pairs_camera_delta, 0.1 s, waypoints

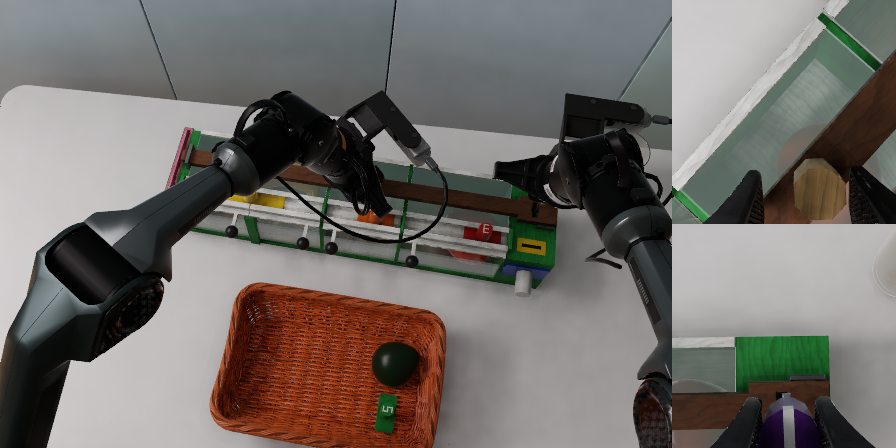R 273 -51 864, 9 0 100, 98 17 -9, 22. L 35 -63 927, 29 19 94, 57 76 -33, 33. Camera 939, 0 -41 -91

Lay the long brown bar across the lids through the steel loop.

R: position x=+0 y=+1 z=+2 rotation rx=-0.2 ry=-0.2 rz=-0.2 grip=-13 | L: position x=+4 y=-2 z=-4 rotation rx=+0.0 ry=+1.7 rz=-0.7 grip=+1
